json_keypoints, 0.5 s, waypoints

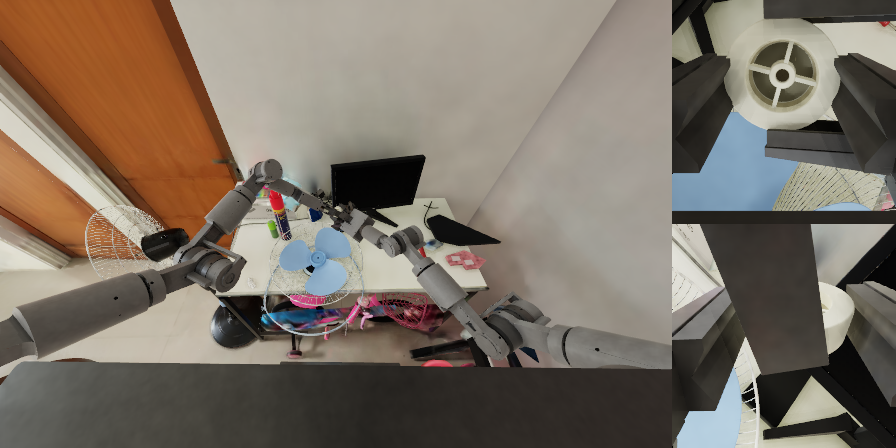R 742 11 248, 79 44 -43, 62 -59 52, 46. L 743 20 251, 23 -67 -71, -78 -56 28, 44. Base. Camera 106 2 929, 64 2 -76, 1 -100 -1
{"right": {"points": [647.4, -42.3, 299.4, 721.4, 30.4, 230.7, 762.1, -8.9, 264.8]}, "left": {"points": [715.5, 100.1, 335.4, 717.6, 1.8, 259.5, 767.5, 37.4, 241.6]}, "base": [0.0, 0.0, 0.000]}

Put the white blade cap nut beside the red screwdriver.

{"right": {"points": [647.2, -42.0, 299.5, 735.3, 17.2, 242.6, 747.8, 5.1, 253.1]}, "left": {"points": [709.6, 118.7, 357.3, 700.2, 11.5, 286.5, 773.1, 63.8, 259.6]}, "base": [0.0, 0.0, -0.001]}
